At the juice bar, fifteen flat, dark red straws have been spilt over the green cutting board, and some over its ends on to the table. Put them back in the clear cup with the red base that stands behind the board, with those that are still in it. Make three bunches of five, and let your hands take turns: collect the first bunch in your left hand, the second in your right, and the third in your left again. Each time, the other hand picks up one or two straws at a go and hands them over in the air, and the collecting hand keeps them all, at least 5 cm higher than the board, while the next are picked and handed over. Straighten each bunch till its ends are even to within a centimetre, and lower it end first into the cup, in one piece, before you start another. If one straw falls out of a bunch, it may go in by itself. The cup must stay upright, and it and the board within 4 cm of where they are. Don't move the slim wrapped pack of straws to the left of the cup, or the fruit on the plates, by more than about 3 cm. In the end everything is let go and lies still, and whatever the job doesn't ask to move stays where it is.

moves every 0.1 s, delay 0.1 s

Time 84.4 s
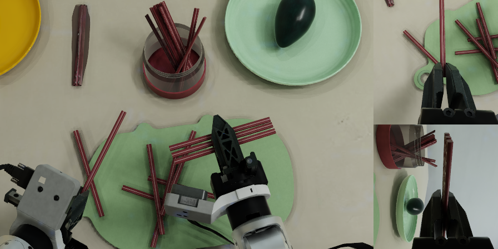C569 R508683324471501596499400501003e559675267 L469692304539564566585502448005e418638257

L534484533493535506495
L532482535494535506495
L531482535496532506495
L529481535498529505495
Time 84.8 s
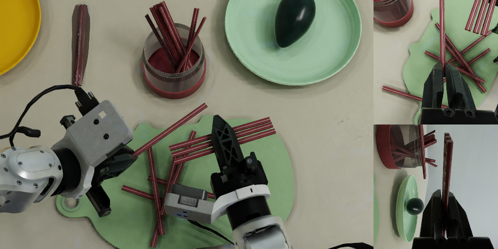C569 R508683324471501596499400501003e559675267 L484687313560573534552498414005e425636272

L527483527500519503495
L525483521502510502495
L515487513502503500495
L507489510e506502505
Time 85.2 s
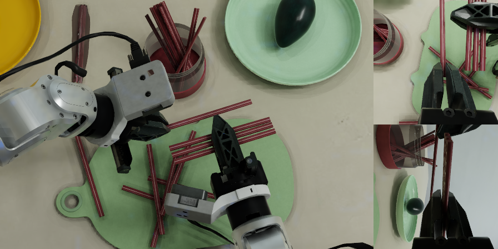C569 R508683324471501596499400501003e559675267 L493684320562576516530496405005e435636284

L502489509503499498495
L503489507503500499495
L504489507503500498495
L504490506503500498495
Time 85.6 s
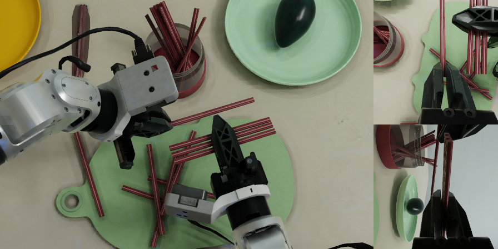C569 R508683324471501596499400501003e559675267 L493684321562577516530496405005e436636285

L504491505503500498495
L503494503
L501497502
hold
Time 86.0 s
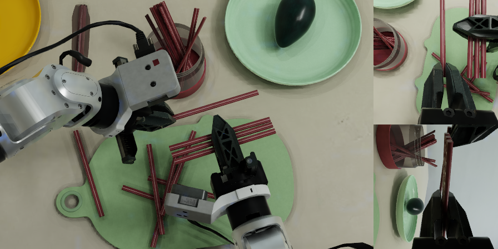C569 R508683324471501596499400501003e559675267 L494682322563575518530497405005e436636285

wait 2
R500500500500500500517 L500501499501503500495
R500500500500500500517 L501502497501506500495
R500500500500500500512 L502502489501505500495
L503503482
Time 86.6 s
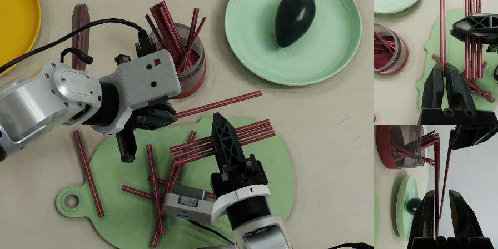C569 R508683324471501596499400501017e559675267 L495681322564575517526499403005e436636285

L505504477
L507503477497501500495
L504503485
L502502490
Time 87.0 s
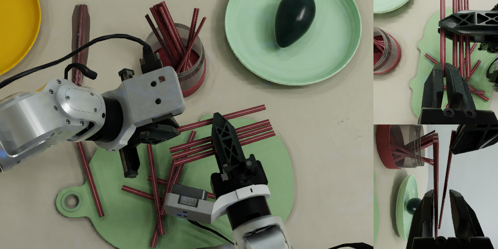C569 R508683324471501596499400501018e559675267 L496682318564575517525501403005e434636283

L501502494
L500502494
L500502495
L500502495
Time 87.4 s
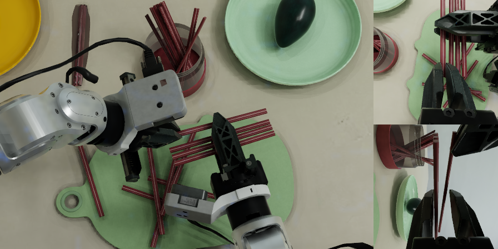C569 R508683324471501596499400501018e559675267 L496682317564575517526500403005e434636283

L501502496
L500502497
hold
hold
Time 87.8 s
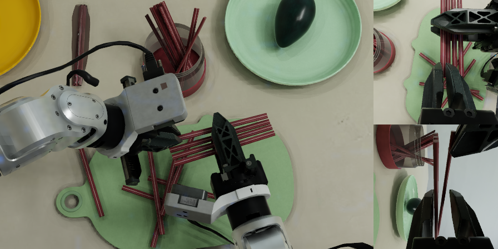C569 R508683324471501596499400501018e559675267 L496682316564575516525499403005e434636283

hold
hold
R500500500500500500489 L500500501
R500500500500500500489 L501500501
R500500500500500500488 L501500502500500500514
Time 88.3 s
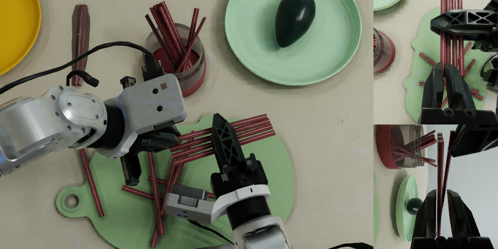C569 R508683324471501596499400501009e559675267 L496682316564575516525499403005e434636283

R500500500500500500494 L501500501501500500508
L500498501
L498496501
L492488499
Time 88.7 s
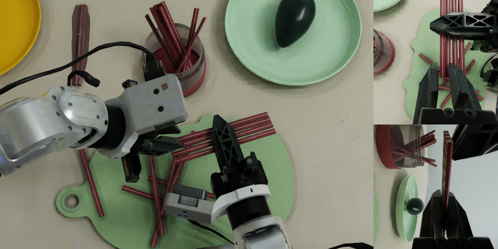C569 R508683324471501596500400501003e559675267 L496682316564575516525499403013e434635283

L487481497
L475486499501508503500
L466495503502515506500
L463507509508527512500
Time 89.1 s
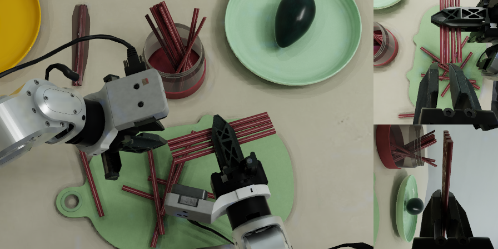C569 R508683324471501596500400501003e559675267 L490677315564576513520499402013e431633280

L463514513511534517500
L467519513513540520500
L468520512512541521500
L468521512512541521500
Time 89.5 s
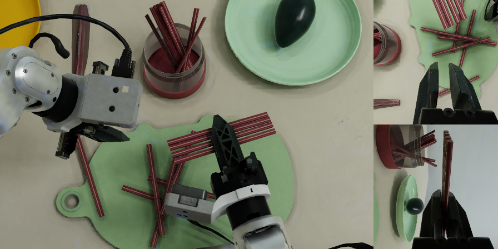C569 R508683324471501596500400501003e559675267 L480681317552585497477510403013e432634281

L467521512512540521500
L468522512513540521500
L468523512512541521500
L469525511511538520500
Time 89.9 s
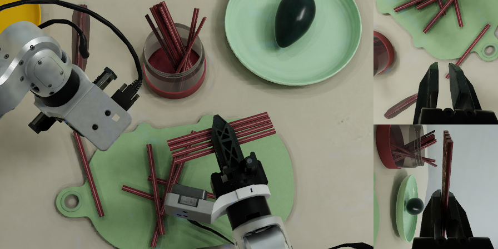C569 R508683324471501596500400501003e559675267 L471688321526596489430511430013e438637286

L469525511510535518500
L473527510507524513500
L478528508504515509500
L484518505502505506500
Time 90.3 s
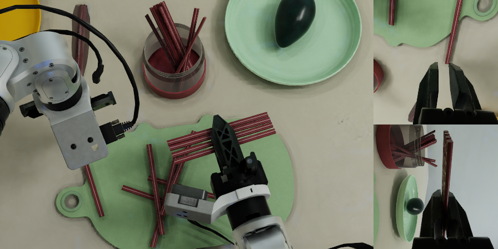C569 R508683324471501596499400501003e559675267 L464698323505600493407502463013e443641289

L489507503502501504500
L494502502
L495501501
L497501500
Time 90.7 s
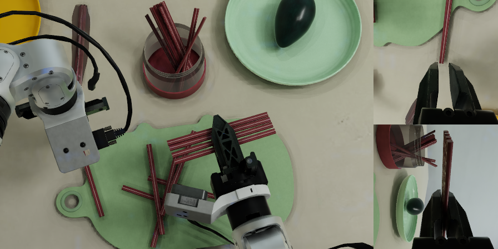C569 R508683324471501596499400501003e559675267 L461701324502600495406500465013e444643290

L498501500
hold
hold
hold
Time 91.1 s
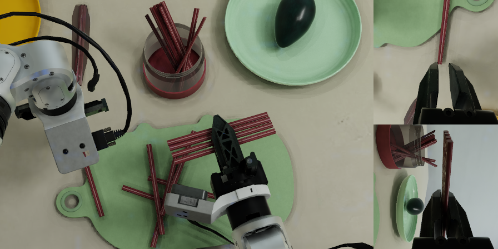C569 R508683324471501596499400501003e559675267 L460701324501600494406499465013e444643290

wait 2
L501505501500501500506
L502511501500501499506
L499515501
L496517500
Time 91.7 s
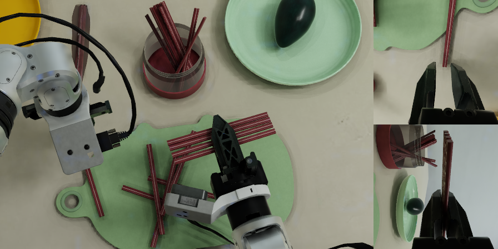C569 R508683324471501596499400501003e559675267 L462703324502600494406500467018e445644290

L497514500
L497512500
L496507500
L496504500
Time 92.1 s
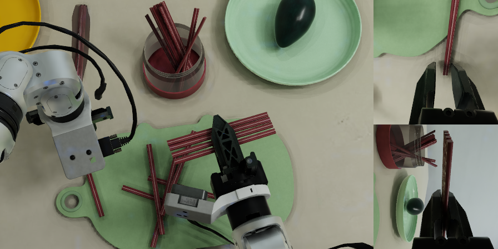C569 R508683324471501596499400501003e559675267 L462707325502600495406500467018e446646291

L497502500499499501481
L496502500499499501481
L496502499499499501493
L497502499500499500495
